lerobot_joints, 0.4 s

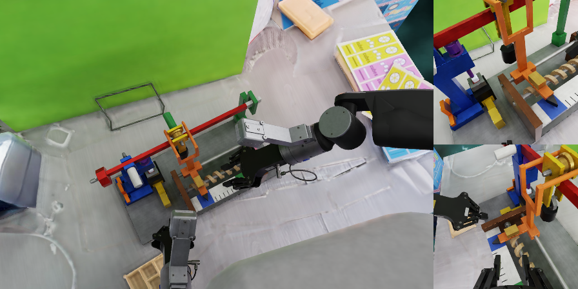R joints 53 57 -99 -101 53 6 22, 315 -31 123, 8 78 -62, 96 -24 -17, 30. L joints -8 46 86 -111 -43 5 61, 271 114 51, 75 -12 -65, -32 -93 -20, 0. Camera 117 64 928, 32 -11 -94, -32 -95 0
{"right_j1.pos": 53.5, "right_j2.pos": 56.6, "right_j3.pos": -98.6, "right_j4.pos": -101.4, "right_j5.pos": 53.1, "right_j6.pos": 6.5, "right_j7.pos": 21.6, "right_grip.pos": 43, "left_j1.pos": -8.1, "left_j2.pos": 46.3, "left_j3.pos": 85.8, "left_j4.pos": -110.7, "left_j5.pos": -42.9, "left_j6.pos": 4.9, "left_j7.pos": 60.8, "left_grip.pos": 0}

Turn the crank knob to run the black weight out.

{"right_j1.pos": 53.8, "right_j2.pos": 61.4, "right_j3.pos": -99.9, "right_j4.pos": -95.6, "right_j5.pos": 45.9, "right_j6.pos": -5.2, "right_j7.pos": 30.0, "right_grip.pos": 43, "left_j1.pos": -7.9, "left_j2.pos": 46.3, "left_j3.pos": 85.6, "left_j4.pos": -110.7, "left_j5.pos": -42.9, "left_j6.pos": 5.0, "left_j7.pos": 60.8, "left_grip.pos": 0}
